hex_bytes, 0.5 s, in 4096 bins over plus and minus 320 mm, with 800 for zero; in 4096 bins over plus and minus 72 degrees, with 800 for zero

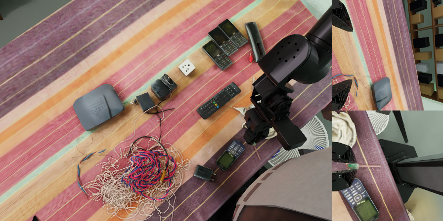R 294 737 82, 13 91 -39, -95 1 -31, 11. L -347 551 -121, -27 60 75, 94 1 33, 92. Camera 771, 0 97 25, 100 0 0

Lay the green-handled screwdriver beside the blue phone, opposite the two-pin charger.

7E6800834800800800FFF800800800800800800000
